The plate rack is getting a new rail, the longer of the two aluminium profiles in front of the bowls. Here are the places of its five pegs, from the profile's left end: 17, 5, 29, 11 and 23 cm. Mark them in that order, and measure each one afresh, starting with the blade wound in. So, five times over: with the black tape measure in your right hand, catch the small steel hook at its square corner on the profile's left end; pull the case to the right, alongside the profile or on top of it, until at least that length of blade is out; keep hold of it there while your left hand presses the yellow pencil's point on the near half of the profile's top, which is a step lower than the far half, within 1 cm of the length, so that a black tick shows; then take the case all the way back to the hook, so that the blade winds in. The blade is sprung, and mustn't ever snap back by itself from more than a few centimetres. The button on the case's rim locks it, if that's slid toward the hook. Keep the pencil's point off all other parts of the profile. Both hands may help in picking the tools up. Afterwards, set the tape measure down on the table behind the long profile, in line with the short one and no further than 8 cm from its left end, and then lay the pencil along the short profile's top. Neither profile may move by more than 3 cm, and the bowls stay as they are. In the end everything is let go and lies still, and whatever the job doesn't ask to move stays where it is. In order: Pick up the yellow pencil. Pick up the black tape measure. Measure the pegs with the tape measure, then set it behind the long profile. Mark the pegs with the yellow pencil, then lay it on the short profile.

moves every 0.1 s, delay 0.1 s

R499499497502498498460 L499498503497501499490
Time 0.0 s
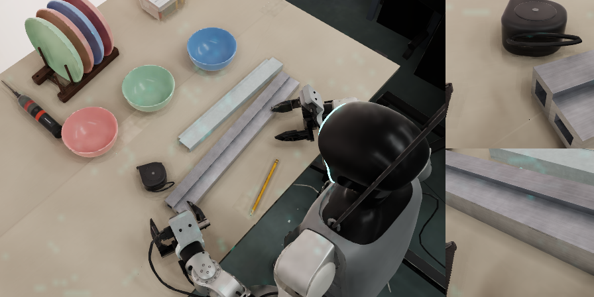C559 R529745416402521492495514599082e599728382 L469745358455525586588500547082e526732292

R499498494504496495460 L497495506493501497490
R497495481511487485463 L491489519479504492495
R495493471518480476482 L487485530468506486500
R493493462524474469493 L484492536456507481500
R492495457525471466500 L487508533449506476500
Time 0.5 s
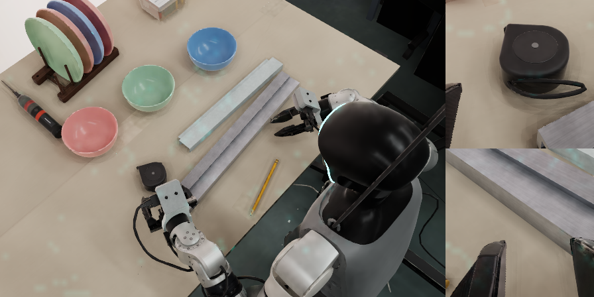C559 R527741408414546478474497596031e598721390 L463735371465552578592505538072e507725304

R494500456526471464500 L487522522450503477500
R497505456526471463500 L489529513455502480500
R500511457526472462500 L492525503471500487500
R503516459527473460500 L491517495484498494500
R506521465526477461500 L495509495495498498500
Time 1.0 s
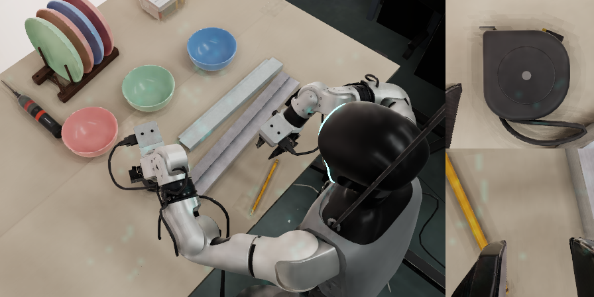C559 R521737390455586474430484569031e581706407 L460741379487590541595500531072e487702329

R508522471526479463500 L496497501
R508519486519488473500 L497493503
R505511497513495484500 L497493503
R503506503506501493500 L497493503e498492500
R498500502503501498500 L497493502e498492500
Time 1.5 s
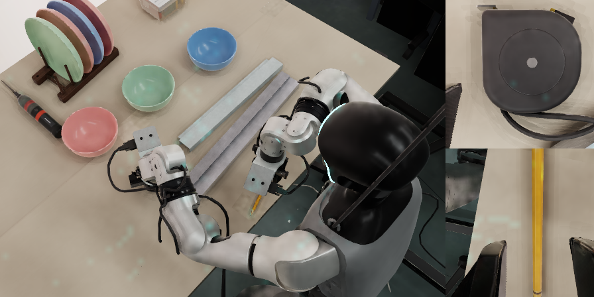C559 R523743378499600496409501542031e551694404 L459743378486592538595501532072e488701329

R496498503 L500497502
R495496503
R494496502
R494496502
R495497502
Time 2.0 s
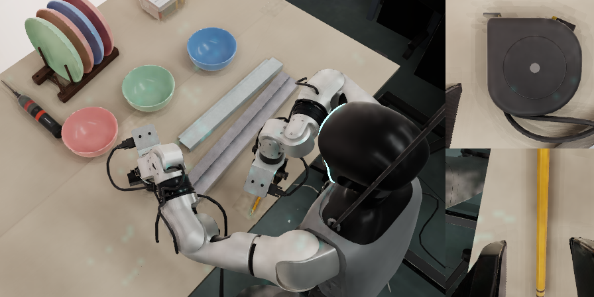C559 R523743379500600497410502543031e550694404 L459742378487591538595500532072e487700329

R497498501
R498498501
R498499500
hold
hold
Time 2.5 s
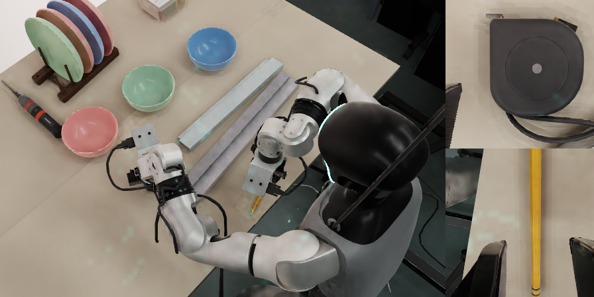C559 R522743379499600497410501544031e550694404 L459742378487591538595500532072e487700329

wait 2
R500502500 L500503501
R500504500 L500507501
R499513499 L500517504
R499522497500499500500 L501526507
R500527497500498500489 L499522508
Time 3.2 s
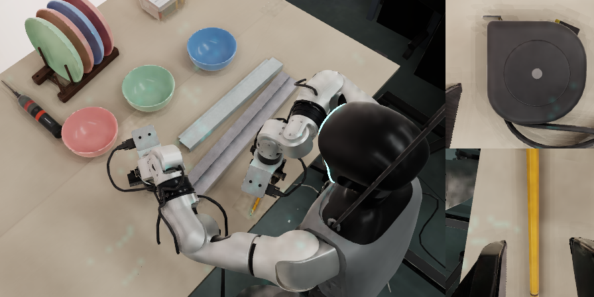C559 R522745379499600497410500544031e550695403 L459745380487591539595500532072e488701330

R500527497500498500489 L496513507
R501520498500499499494 L497507504
R502513498 L498503503
R503507499 L500502501
R503505499
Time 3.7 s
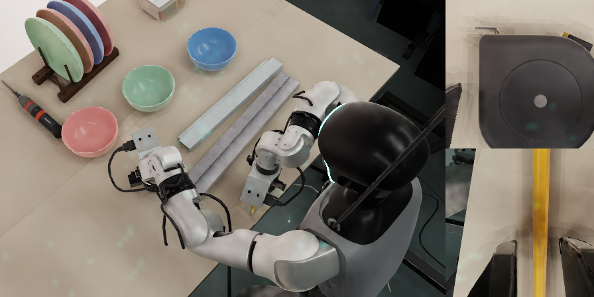C559 R521753378499600497410500543020e550701402 L458750382487591539595500533072e489702332

R504505499 L502500502
R504505499 L502500501
R504505499500499498480 L501500501500500500460
R504505499500499498480 L501500501500500500460
R506505498499499497493 L500500500500499500460
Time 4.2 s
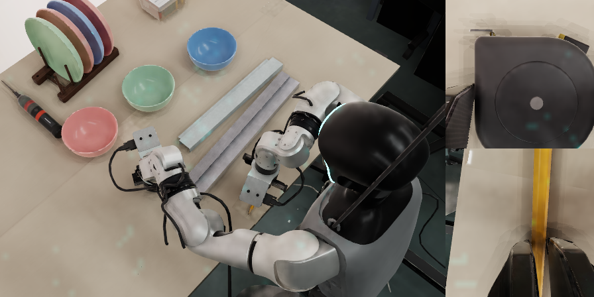C559 R520753378497600498410498543007e550701402 L458750382487591539595500532058e489702333

R506504497499499497495 L500500500500500500460
R506504497499499497495 L500500500500500499460
R506504497499499497495
R506504497499499497495
R506504497499499497495
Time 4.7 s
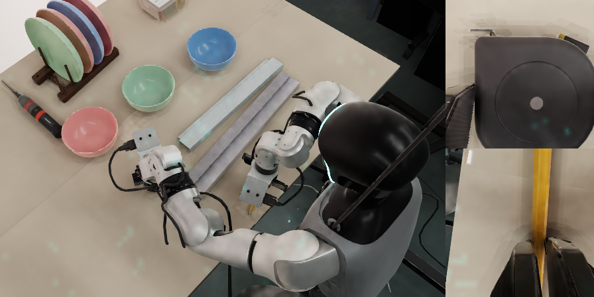C559 R520753378497600498410498543006e550701402 L458750382487591539595499532058e489702333

R506504497499499497495
R506504497499499497495
R506504497499499497495
R506504497499499497495
R506504497499499497495
R506504497499499497495
R506504497499499497495
R506504497499499497495
R506504497499499497495
R506504497499499497495
R506504497499499497495
R506500497499499497495 L500497500
R506496497499499497495 L500494500
R506485497499498497495 L500483500
R502473499499497499495 L500472500
R499474498499487500495 L501470501502500500490
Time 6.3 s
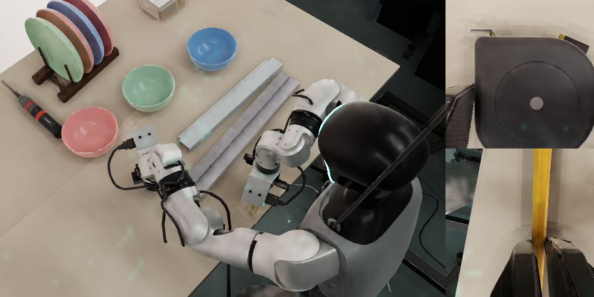C559 R521748378499600498409500541006e550698402 L457745382486591538594500533058e489700333

R498482495499478499495 L503474500
R497492493499463499495 L507481501505501496490
R497499492499454498495 L508485502508501494490
R494501493500448499495 L511488503512501491490
R493501493500446500495 L514489503513502490490
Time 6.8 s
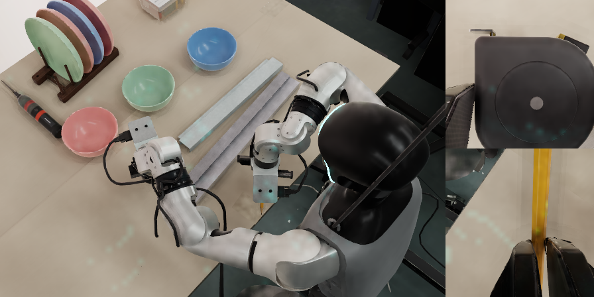C559 R519744375501600496401501489006e550689404 L459739382491589544594493532058e487698330

R493501494500446500495 L515487503515502489490
R493500495500446500495 L516485504516502489490
R493500495501446500495 L516484504517502489490
R493499495501446500495 L515483503517502489490e497506480
R493499496501447500495 L514483503517502490490e498505480
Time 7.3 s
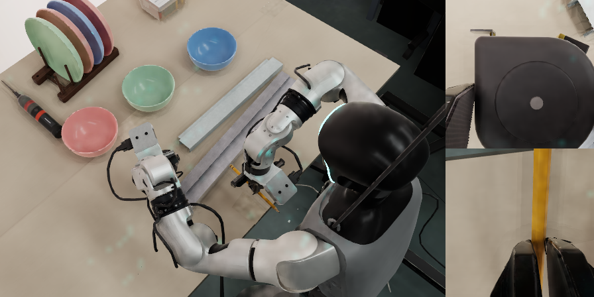C559 R515744370503600497440500420006e548687402 L466736382506579561592472527058e486703323

R493499497500447500495 L515483505518503489490
R492498496500447500495 L518484506518503488490
R492497496500447500495 L515481504518502489490
R492497497500448500495 L515480503518502489490
R492497498500448500495 L514480503517502490490
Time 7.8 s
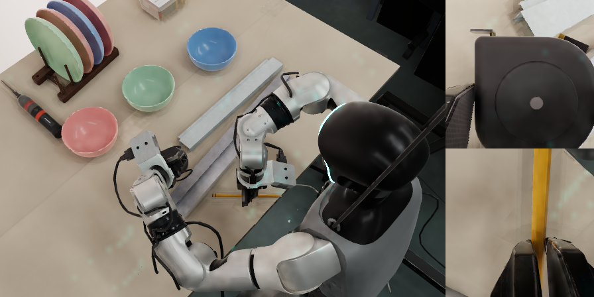C559 R512744366504600501517500401006e540688395 L472732383518562577586453517058e487707316

R493497499500451500495 L513479503518502490490
R494498501501454499495 L513480502518502490490
R494504507504467501495 L513482502517502490490
R493511506504477502495 L513482502515502491490
R496519503502488501495e498496497 L510484502512502493490
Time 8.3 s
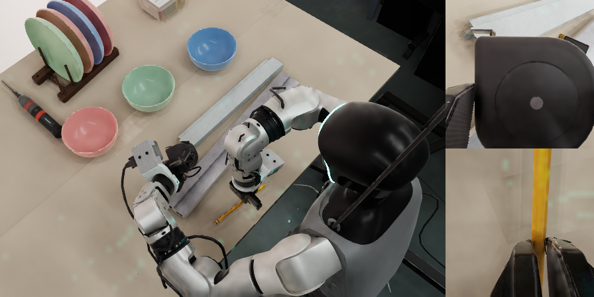C559 R511746364503600501570498429006e535689388 L477728384527542587579439505058e490712312

R498524502501495500495e498499497 L507486502509502495490
R501519500 L504490501506501497490
R502513499 L503493500505501498490
R502506500 L502494500504501499490
R501503500e499496499 L502494500503501499490
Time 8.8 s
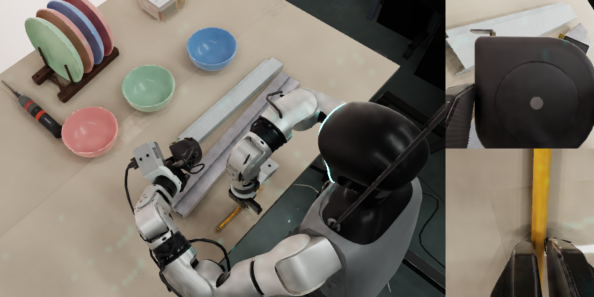C559 R510752364502600502574500433006e535689387 L478726384529535589576435501058e490714311

R501501501e499495499 L502495500
R502501501 L501496499
R502501500 L501497499
R502501501
R502501501
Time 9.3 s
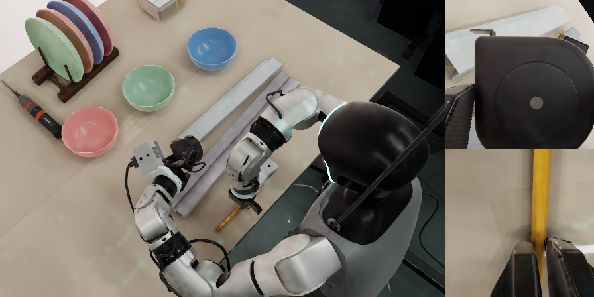C559 R510753364502600502574500433006e535688387 L479725384530533590576435499058e491714311

hold
hold
hold
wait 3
R501501500501500500515
R501501500501500500515
